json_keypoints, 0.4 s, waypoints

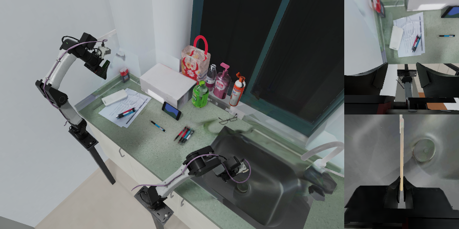R 438 -514 59, 50 -27 -82, -49 -87 -2, 7. L 275 357 507, 50 2 -87, 0 -100 -3, 87. Camera -149 -566 1312, 46 40 -79, 65 -76 0
{"right": {"points": [377.6, -482.4, 157.6, 444.4, -502.6, 59.1, 431.3, -526.0, 58.7]}, "left": {"points": [215.3, 354.2, 611.3, 275.0, 303.8, 505.8, 274.6, 410.4, 508.5]}}

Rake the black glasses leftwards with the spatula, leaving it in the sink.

{"right": {"points": [369.3, -483.6, 147.7, 429.1, -508.1, 46.1, 418.5, -525.5, 46.1]}, "left": {"points": [215.2, 354.2, 611.5, 275.0, 303.6, 506.0, 274.5, 410.6, 508.7]}}
